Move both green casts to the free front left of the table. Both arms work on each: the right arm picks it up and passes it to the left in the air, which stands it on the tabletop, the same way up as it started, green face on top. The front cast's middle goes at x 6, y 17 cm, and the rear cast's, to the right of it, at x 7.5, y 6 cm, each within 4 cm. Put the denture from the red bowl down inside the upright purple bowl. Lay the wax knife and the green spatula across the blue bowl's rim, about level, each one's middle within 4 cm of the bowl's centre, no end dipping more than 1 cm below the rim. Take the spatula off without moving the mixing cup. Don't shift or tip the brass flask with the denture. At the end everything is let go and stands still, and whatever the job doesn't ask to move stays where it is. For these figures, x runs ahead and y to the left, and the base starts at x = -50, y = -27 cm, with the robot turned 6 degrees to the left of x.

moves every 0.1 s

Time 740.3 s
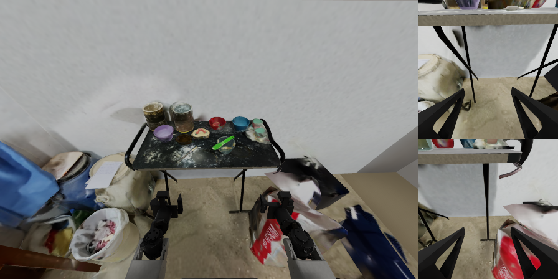C542 R573659325499538593600501500090e567645166 L452658326501537593600500499089e457645167 E500542

R500493500e500493500 L500493500e500493500 B500500502 E499501
R499487500e500486500 L499487499e500486500
R500481500e500480500 L499481499e500480500
R500479499e500478500 L500479500e499478500
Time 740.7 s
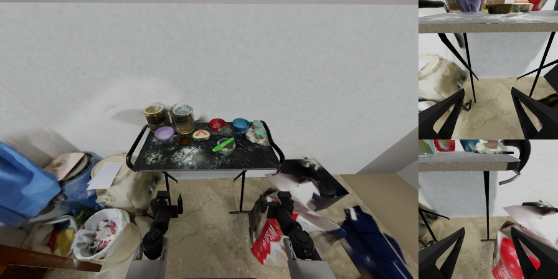C542 R576655322499538593600501500090e571641163 L455654323501538593600500499089e460642164 E500542

R499479499e500478499 L500479500e499478500
R499479500e500478500 L500478500e500478500
R499478500e500478500 L500478499e500477499
R500478500e500477500 L500478499e500477499
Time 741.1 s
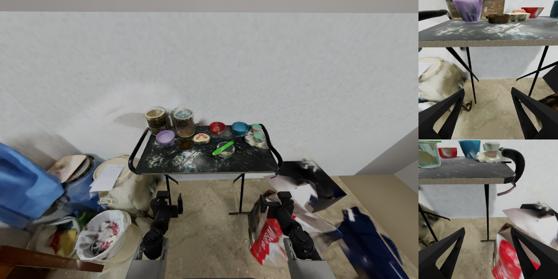C542 R574658325499538593600501500090e569644166 L453657326501538593600500499089e458645167 E500542

R500478500e500477500 L500478499e500477499
R499478499e500477500 L500479499e500477499
R499479499e500478499 L500479499e500478499
R499479500e500478500 L500478500e500478500
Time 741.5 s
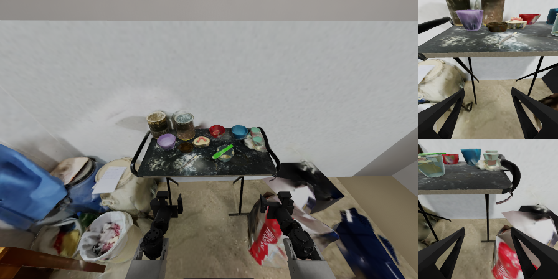C542 R575664325497538593600501503090e573650166 L454663323499538593600500502089e463650164 E500542

R499479500e500478500 L500478500e500478500
R499478500e500477500 L500478500e500477500
R499478500e500477500 L500478500e500477500
R500478499e500477500 L500478499e500477500
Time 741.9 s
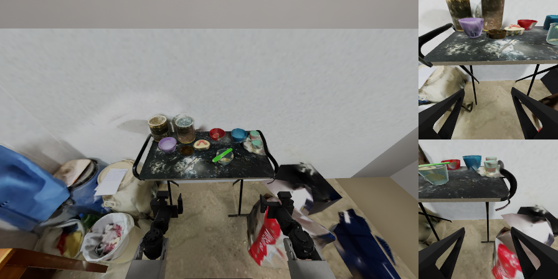C542 R573659326499538593600501500090e567645167 L452658327501538593600500499089e457646168 E500542

R500478499e500478499 L500478499e499478499
R499478500e500478500 L500478500e499478500
R499478500e500478500 L500478500e500478500
R500478500e500477500 L500478500e500477500
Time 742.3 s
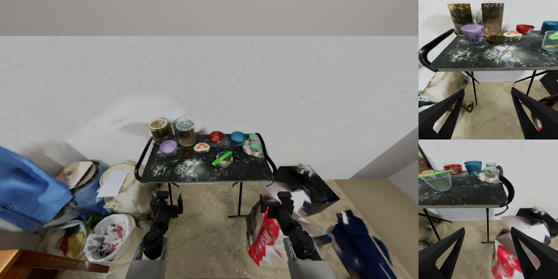C543 R579662323499538593600501501090e574648164 L458661324500538593600500499089e463648165 E500542

R500478500e500477500 L500478499e500477500
R500477500e500477500 L500478499e500477500
R500478500e500478500 L500478500e500478500
R499478500e500478500 L500478500e500478500
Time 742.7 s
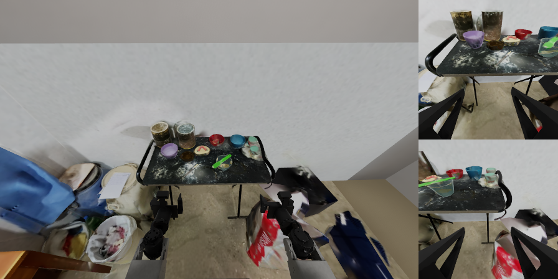C542 R574657324499538593600501501090e569643165 L453656324500538593600500500089e459643165 E500542

R500478500e500478500 L500478500e500478500
R500478500e500477500 L500478500e500477500
R500478500e500477500 L500478500e500477500
R500477499e500477500 L500478500e500477500
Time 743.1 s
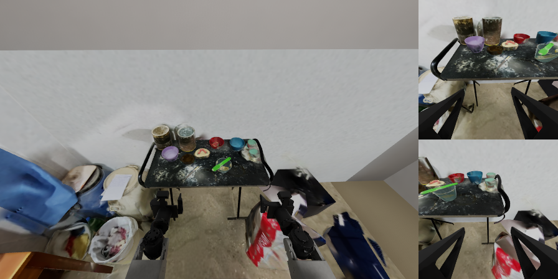C542 R573656327498538593600501502090e570643168 L452655326499538593600500501089e460643167 E500542

R500478499e500478500 L500478499e500478499
R500478500e500478500 L500478499e500478499
R500478500e500478500 L500478500e499478500
R500478500e500477500 L500478500e499478500
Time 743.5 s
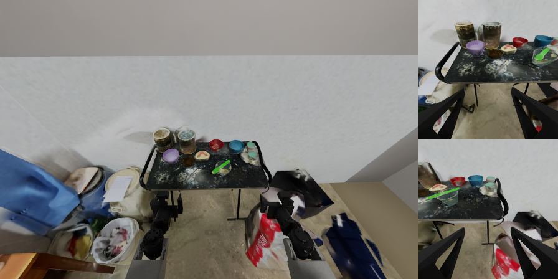C542 R571661324498538593600501502090e568647165 L451660323499538593600500501089e458647164 E500542

R500478500e500477500 L500477500e500477500
R500478500e500478500 L500478500e500477500
R500477500e500478500 L500478500e500478500
R500478500e500478500 L500478499e500478499
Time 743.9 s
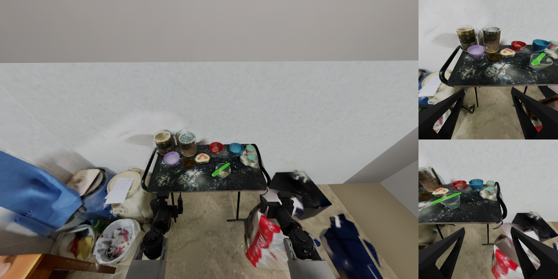C542 R569658324499538593600501501090e564644165 L449657324500538593600500500089e454644165 E500542

R500478500e500478500 L500478500e500477500
R499478500e500477500 L500478500e500477500
R499477500e500477500 L500478500e500477500
R500477500e500478500 L500477499e500477499
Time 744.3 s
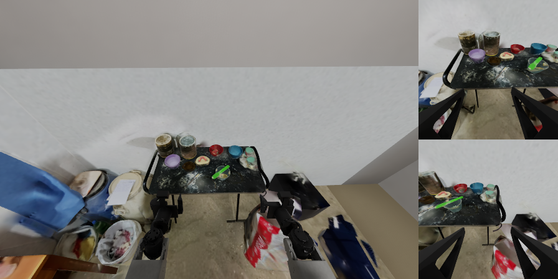C542 R576659325498538593600501501090e572646166 L456658325500538593600500500089e462646166 E500542

R500478500e500478500 L500478499e500478500
R500478500e500478500 L499478500e500478500
R500478500e500478500 L500478500e500478500
R500478500e500477500 L500478500e500477500
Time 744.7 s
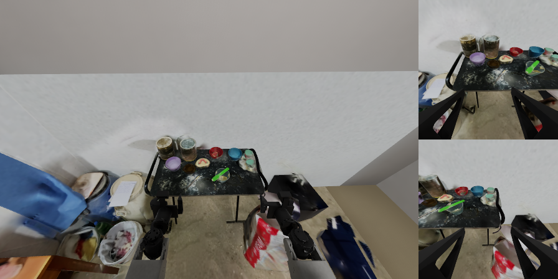C542 R574654327499538593600501500090e568640168 L453653328501538593600500499089e458640169 E500542

R500478500e500477500 L500478500e500477500
R500477500e500477500 L500477500e500478500
R500478500e500478500 L500477500e500478500
R500478500e500478500 L500478500e500478500
